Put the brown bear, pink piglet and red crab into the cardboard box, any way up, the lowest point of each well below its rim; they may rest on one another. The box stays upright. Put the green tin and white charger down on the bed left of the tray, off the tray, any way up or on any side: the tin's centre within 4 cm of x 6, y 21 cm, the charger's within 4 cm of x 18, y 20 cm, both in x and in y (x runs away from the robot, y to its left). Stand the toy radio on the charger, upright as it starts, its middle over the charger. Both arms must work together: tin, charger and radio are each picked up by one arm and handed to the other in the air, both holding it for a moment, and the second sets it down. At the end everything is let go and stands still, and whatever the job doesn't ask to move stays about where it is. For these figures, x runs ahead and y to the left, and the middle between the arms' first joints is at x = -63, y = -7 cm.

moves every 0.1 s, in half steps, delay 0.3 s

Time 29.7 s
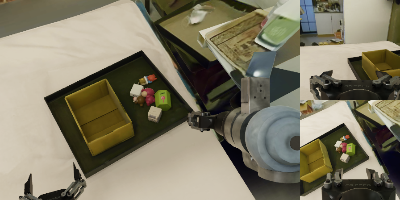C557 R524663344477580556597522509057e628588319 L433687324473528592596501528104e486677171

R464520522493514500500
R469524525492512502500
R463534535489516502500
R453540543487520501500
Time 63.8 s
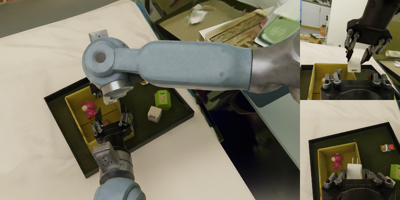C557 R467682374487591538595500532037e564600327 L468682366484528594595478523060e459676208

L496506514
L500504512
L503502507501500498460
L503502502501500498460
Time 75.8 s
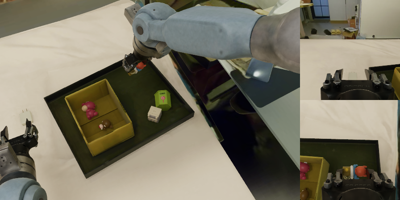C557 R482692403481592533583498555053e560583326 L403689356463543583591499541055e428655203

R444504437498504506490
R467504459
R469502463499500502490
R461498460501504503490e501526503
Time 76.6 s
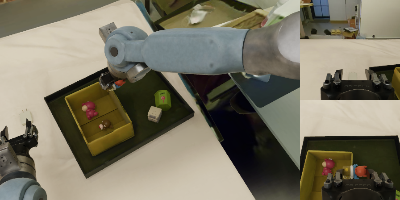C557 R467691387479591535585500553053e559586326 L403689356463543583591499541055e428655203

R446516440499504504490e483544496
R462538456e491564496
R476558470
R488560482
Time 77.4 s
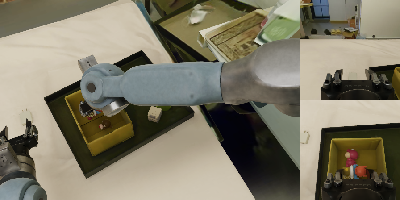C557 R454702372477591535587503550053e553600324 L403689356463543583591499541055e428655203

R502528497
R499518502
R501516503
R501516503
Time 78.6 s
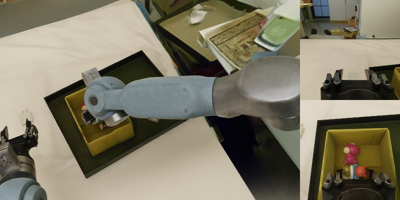C557 R454713372477591535587503550057e551608322 L403689356463543583591499541055e428655203

R503502502
R503502502
hold
hold
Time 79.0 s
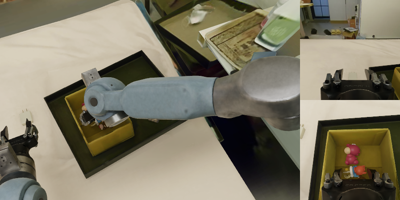C557 R454713372476591535587503550062e551608322 L403689356463543583591499541055e428655203

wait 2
R500470500
R500442500
R501406503
R506392502
R521418502496512499500
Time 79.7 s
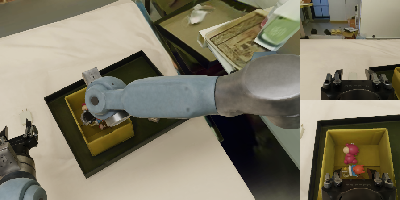C557 R455710372477591535587503550062e553606323 L403689356463543583591499541055e428655203

R535452501493524500500
R547482502491530499494e531522508
R554492505489532498494e533536508
R556504498487534498492
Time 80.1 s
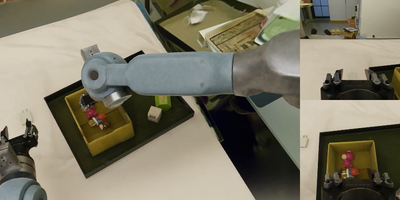C557 R458693373479592535590504543062e558597326 L403689356463543583591499541055e428655203

R559504501488534500495
R560504503489534498500e530528505
R562506505489534498500e529532503
R555510500488534500500
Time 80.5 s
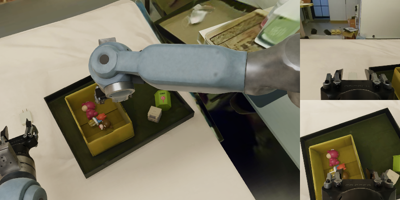C557 R472692374490595531598505517054e565602327 L403689356463543583591499541055e428655203

R560508503488534500500
R555516503489532498500
R552520505492528497500
R539520502494522498500e517526499
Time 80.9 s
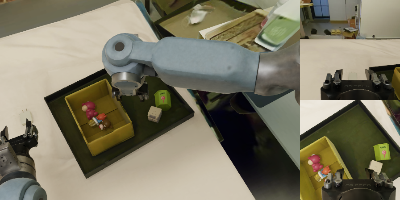C557 R483694375498597526600504495053e570606328 L403689356463543583591499541055e428655203

R533518505496518499500e516526498
R523518501494514501500
R521514502496510499500
R518510502496510499500
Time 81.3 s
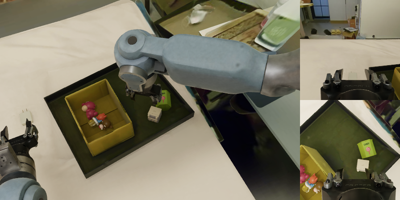C557 R493698375504598520597502475053e573609328 L403689356463543583591499541055e428655203

R513510502496508499500
R512508503498508499500
R513508502498508499500
R513508502497506501500
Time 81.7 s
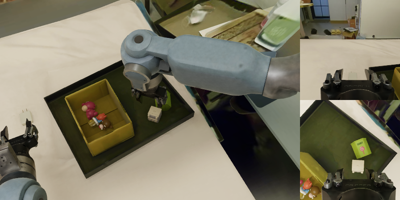C557 R496700376505598518595501469053e575611328 L403689356463543583591499541055e428655203

R512508500497506501500
R506504502
hold
hold
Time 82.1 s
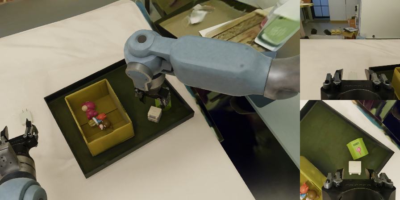C557 R499702376506598516594500465053e576612328 L403689356463543583591499541055e428655203

hold
R501522503
R503544507
R504554505
R503548507
R501536506
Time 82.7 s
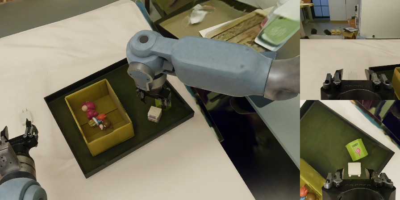C557 R500705377506599516593500464053e576613327 L403689356463543583591499541055e428655203

R502528504
R499514502
R498504499
R497500501500498500460
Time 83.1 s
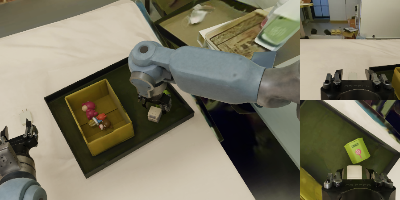C557 R500714378506599516593500463053e574617326 L403689356463543583591499541055e428655203

R497500501500498500460
R497500501501500498460
R497500498501500498466
R498500499500500500466
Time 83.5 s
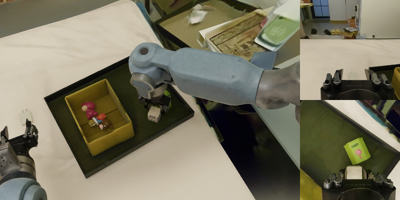C557 R501715378506599515593500464039e573618326 L403689356463543583591499541055e428655203

R498500499500500500466
R498480499
R499462497
R493434500
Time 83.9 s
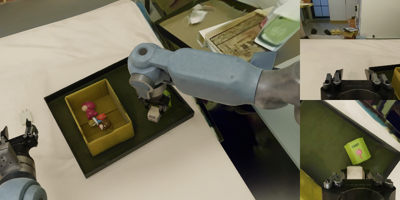C557 R500715378507599516593500464035e573618326 L403689356463543583591499541055e428655203

R488420500
R477422499506484502490e510474507
R472434499511472502490e514476507
R467440492512468500490
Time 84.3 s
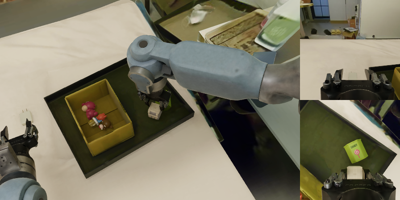C557 R500707377507599515593499463035e574614327 L403689356463543583591499541055e428655203

R462434496512466500490
R475458498507480500490
R493486500503494499490
R502500501
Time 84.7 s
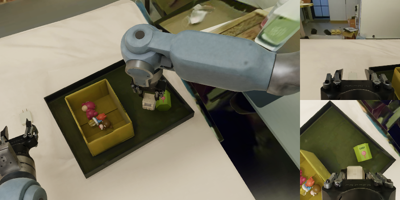C557 R495693377503597523598501481035e576609328 L403689356463543583591499541055e428655203

hold
hold
hold
hold
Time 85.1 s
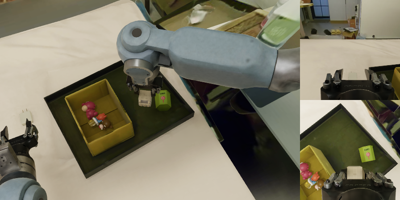C557 R493690377502597525599502487035e576607329 L403689356463543583591499541055e428656203

R489492498503494499490 L530496498502500501500
R478484497504490501490 L559492498504502501500
R468480494506486502490 L583492502506506499500
R479486496504490501490 L550496500
R480488494503490499490 L549494499502502501500
R474486495504488501490 L559492498503502502500
